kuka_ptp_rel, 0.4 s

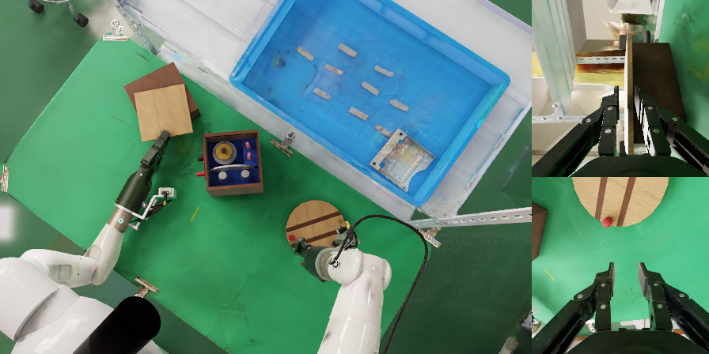R joints 139 -60 -127 60 -48 -79 127, 394 -206 189, -6 20 -98, -33 -93 -17, 29. L joints -23 75 60 -37 -73 81 -158, 443 306 76, 98 18 1, 1 -1 -100, 18. Camera 329 -141 1539, 13 10 -99, 60 -80 0

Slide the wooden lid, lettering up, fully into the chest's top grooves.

R: GRIP(29.5)
L: PTP_REL {A1 -0.04, A2 0.04, A3 0.02, A4 0.26, A5 -0.04, A6 0.00, A7 -0.31}
L: GRIP(0.0)
